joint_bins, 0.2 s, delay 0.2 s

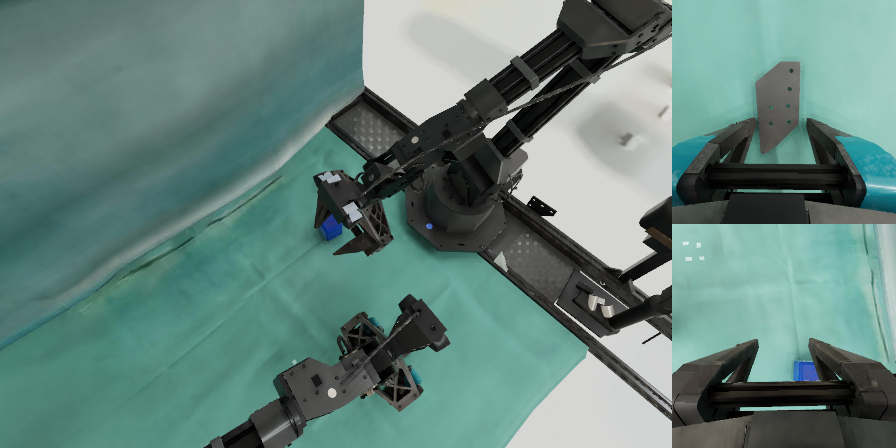R joints -21 -28 63 4 15 -20, 97 -195 104, 21 61 -76, 98 -13 16, 56. L joints -12 49 -29 3 47 -5, -111 -153 4, -4 -40 -91, -99 12 -1, 56. Camera -119 -17 689, 34 -31 -89, -68 -74 0

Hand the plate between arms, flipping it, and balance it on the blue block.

127 128 128 130 128 126 255 128 128 128 128 128 128 254
